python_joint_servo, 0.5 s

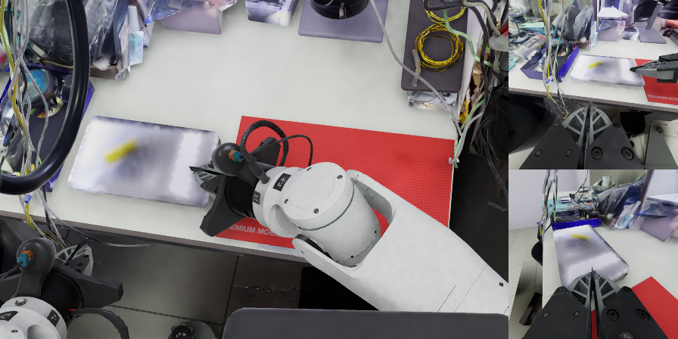R joints -67 -78 32 -87 22 32 4, 419 202 38, 45 73 -52, 85 -53 0, 0. L joints 136 -89 -119 -135 -7 41 -25, 295 327 75, 77 1 -64, 2 -100 0, 0. Camera 26 12 856, 43 12 -89, 7 -99 -10
right.servo_j([-1.174, -1.367, 0.557, -1.526, 0.379, 0.557, 0.075])
right.gripper.move(0.000)
left.servo_j([2.375, -1.548, -2.085, -2.362, -0.115, 0.714, -0.432])
left.gripper.move(0.000)

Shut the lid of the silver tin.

right.servo_j([-1.188, -1.341, 0.565, -1.582, 0.385, 0.589, 0.066])
right.gripper.move(0.030)
